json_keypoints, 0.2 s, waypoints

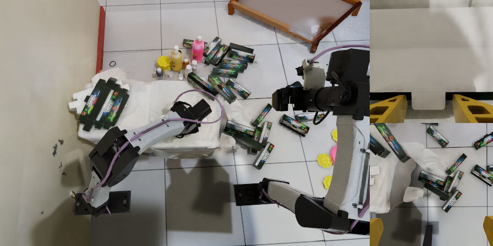R 272 -349 285, 42 2 -91, 1 -100 -2, 94. L 281 -17 9, 20 3 -98, 15 -99 0, 43. Camera 33 -8 846, 31 -2 -95, -5 -100 0
{"right": {"points": [221.3, -351.0, 394.1, 271.4, -291.5, 286.3, 272.5, -405.9, 284.4]}, "left": {"points": [257.1, -20.9, 126.6, 285.9, -48.6, 9.2, 276.7, 13.7, 9.1]}}

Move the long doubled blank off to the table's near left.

{"left": {"points": [257.2, -21.0, 126.6, 285.8, -46.5, 9.2, 277.2, 11.1, 9.1]}}
